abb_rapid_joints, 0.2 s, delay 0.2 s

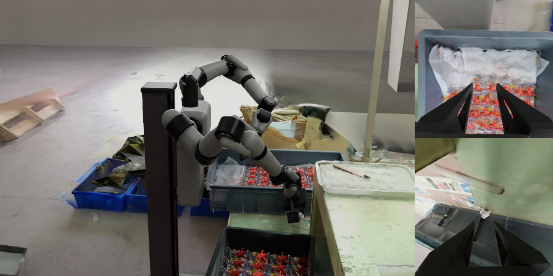R joints 38 145 41 -133 -111 -1 12, 464 -142 51, 32 48 -81, -95 14 -30, 38. L joints -97 54 -97 -118 10 -40 -76, 237 71 177, -44 -2 -90, -4 100 0, 46. Torso joints 520. Base. Camera 289 -1860 963, -10 93 -34, 99 10 0
T_ROB_R: MoveAbsJ [37.5,145.3,40.7,-132.5,-111.4,-0.5,11.7], vmax, fine, tool0;
T_ROB_R: g_MoveTo 38.0;
T_ROB_L: MoveAbsJ [-97.0,53.6,-97.5,-118.3,10.2,-39.7,-75.5], vmax, fine, tool0;
T_ROB_L: g_MoveTo 45.6;
Set_torso [520.0];
Set_base [0.0,0.0,0.0];

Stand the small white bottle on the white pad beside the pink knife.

T_ROB_R: MoveAbsJ [38.1,150.1,39.9,-131.6,-109.1,2.9,9.5], vmax, fine, tool0;
T_ROB_R: g_MoveTo 39.8;
T_ROB_L: g_MoveTo 46.0;
